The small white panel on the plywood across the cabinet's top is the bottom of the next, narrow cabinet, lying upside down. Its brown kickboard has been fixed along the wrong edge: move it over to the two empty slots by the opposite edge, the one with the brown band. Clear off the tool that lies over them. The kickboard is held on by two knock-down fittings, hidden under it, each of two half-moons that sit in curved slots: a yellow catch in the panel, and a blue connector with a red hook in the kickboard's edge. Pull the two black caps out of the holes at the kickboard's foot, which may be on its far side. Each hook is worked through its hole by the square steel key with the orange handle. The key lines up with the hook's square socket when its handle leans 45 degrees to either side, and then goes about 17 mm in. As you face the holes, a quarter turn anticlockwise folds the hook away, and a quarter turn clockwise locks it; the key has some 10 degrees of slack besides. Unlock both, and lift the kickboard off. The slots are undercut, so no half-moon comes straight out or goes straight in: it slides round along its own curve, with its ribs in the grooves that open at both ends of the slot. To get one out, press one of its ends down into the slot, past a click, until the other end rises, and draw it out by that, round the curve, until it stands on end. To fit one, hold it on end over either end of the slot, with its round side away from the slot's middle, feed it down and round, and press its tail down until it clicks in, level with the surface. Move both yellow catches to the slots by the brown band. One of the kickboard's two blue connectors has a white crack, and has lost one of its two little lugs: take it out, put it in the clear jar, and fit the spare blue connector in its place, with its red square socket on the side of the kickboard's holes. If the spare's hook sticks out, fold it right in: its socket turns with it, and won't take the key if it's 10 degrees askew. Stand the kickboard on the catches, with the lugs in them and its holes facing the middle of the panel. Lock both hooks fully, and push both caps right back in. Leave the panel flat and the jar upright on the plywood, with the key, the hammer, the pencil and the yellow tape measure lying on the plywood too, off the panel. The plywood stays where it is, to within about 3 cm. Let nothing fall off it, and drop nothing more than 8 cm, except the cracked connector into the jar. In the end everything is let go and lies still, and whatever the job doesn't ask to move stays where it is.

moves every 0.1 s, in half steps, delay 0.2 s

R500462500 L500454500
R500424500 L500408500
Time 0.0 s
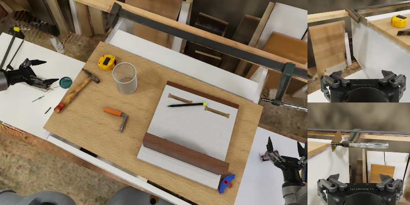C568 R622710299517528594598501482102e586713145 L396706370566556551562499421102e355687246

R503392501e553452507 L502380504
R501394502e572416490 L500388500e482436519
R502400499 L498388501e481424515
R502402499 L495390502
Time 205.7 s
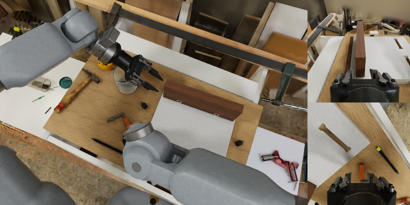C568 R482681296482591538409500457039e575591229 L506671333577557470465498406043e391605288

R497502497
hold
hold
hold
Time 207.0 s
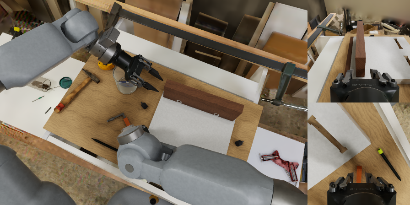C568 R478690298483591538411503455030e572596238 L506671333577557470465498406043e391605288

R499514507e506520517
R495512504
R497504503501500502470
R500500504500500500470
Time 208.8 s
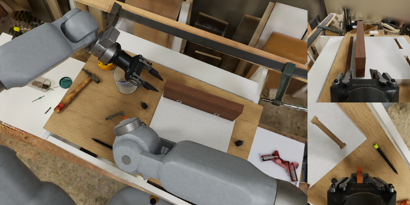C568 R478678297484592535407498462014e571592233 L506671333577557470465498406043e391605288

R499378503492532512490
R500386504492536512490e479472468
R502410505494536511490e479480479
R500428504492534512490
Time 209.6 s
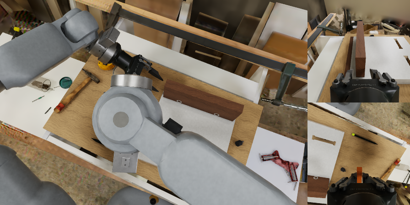C568 R478644297483594529403480511014e562580221 L506671333577557470465498406043e391605288

R515492509491536509490e472478471
R516492512493538508490
R517498510489536509490
R517500510489536509490
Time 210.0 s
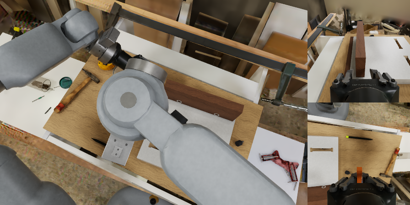C568 R480642298483595526411474537014e559578217 L506671333577557470465498406043e391605288

R518502512490536511490e488492488
R517504510490536511490e488492488
R523506512491536509490
R521508513491536509490
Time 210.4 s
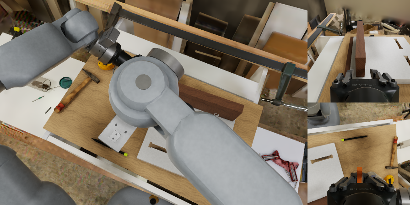C568 R483643300482596523426471561014e558577216 L506671333577557470465498406043e391605288

R521512513489536509490
R520514511489536509490
R522518510489536509490
R522520510490536511490
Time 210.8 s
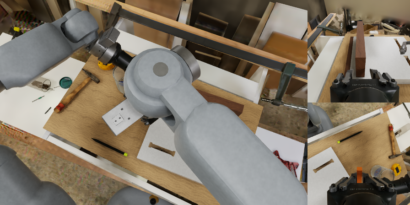C568 R487645302481596520446472580014e558577216 L506671333577557470465498406043e391605288

R523526512488534512490
R525528511488534512490
R525532511488536512490
R524532509486536513490
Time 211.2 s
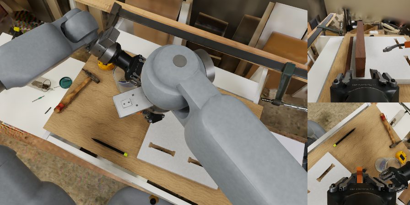C568 R491650304478596518470476592014e560578217 L506671333577557470465498406043e391605288

R526536508485534511490e528516514
R526538510488534512490
R523540507486534513490
R525542506486534513490
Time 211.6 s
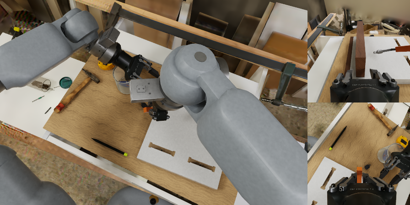C568 R496656306474595516497483598014e564580219 L506671333577557470465498406043e391605288

R524544509488532512490e506502499
R521542508489528509490e497496497
R521534508491522504490
R513528505495514502490
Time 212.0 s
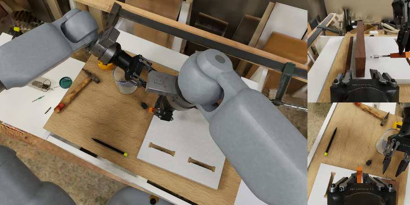C568 R500665308469594514521492598014e567582220 L506671333577557470465498406043e391605288

R509524505497508503490
R506520504497506503490e483490497
R506516504497506503490e473486494
R511516504
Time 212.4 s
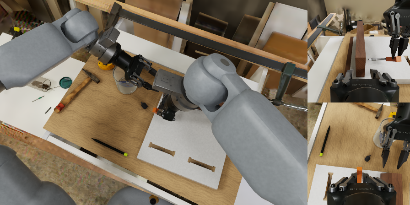C568 R501669309466593513528496596014e567582221 L506671333577557470465498406043e391605288

R508514503498504501490
R503514503496504502490
R503514503498504501490e488496503
R502508504e487494499
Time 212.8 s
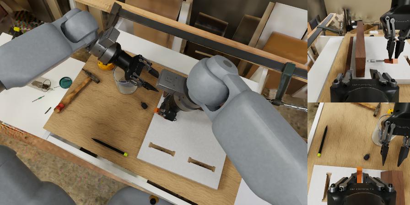C568 R503672310467593513531497595014e564581220 L506671333577557470465498406043e391605288

hold
hold
hold
R503496503502500504490 L518512496
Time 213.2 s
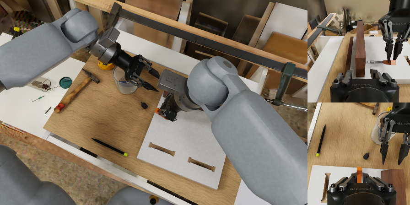C568 R503673310467593514532497595014e564581220 L506671333577557470465498406043e392605289

R507496506502502505490 L534520493500502500500
R510496507502502505490 L532520488
R506500508 L525516491
R506500513 L523516492
R505500511 L517514490
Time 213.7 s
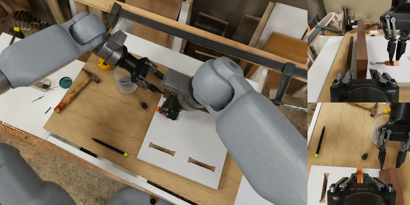C568 R504672312464592515532497595014e565581220 L511674333577557470464498407043e395605291

R505500511e490498507 L508506494498502501460
R506500513e490500507 L503502497498502501460
R506500513 L502500499500500500467
R506500513 L502500499500500500473
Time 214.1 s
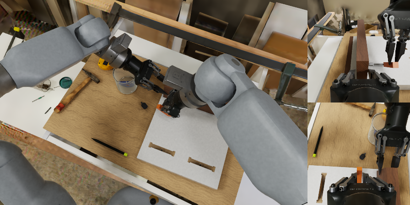C568 R505672314464592515532497595014e565582221 L513676331576557469464497407028e396605292

R506502513 L502500499500500500473
R505500515 L502500499500500500473
R502500510 L502502499
R500498504 L502504499
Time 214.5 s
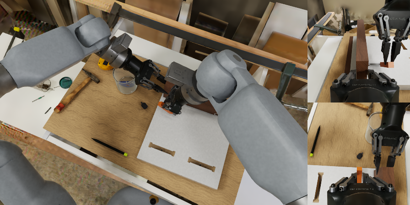C568 R506673316464592515532497595014e564582223 L514676331576557469464498407028e396605292

L502504499
L500504500
L500504500
L500504500
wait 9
R500500500500500500514
R500500500500500500509
R500500500500500500507
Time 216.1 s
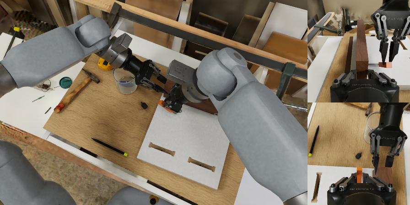C568 R506672317464592515532497595014e564582224 L514676331576557469464498407028e396605292

hold
hold
hold
R495510498504500498500
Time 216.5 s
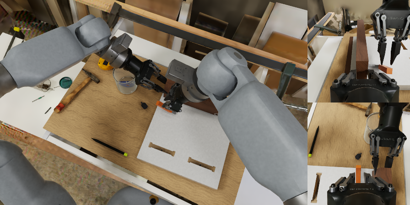C568 R506672317464592516532497595022e564582223 L514676331576557469464498407028e396605292

R490516498505500498500
R487514495505500498500
R495506498
R495506498504500498500
R494508501504500500500
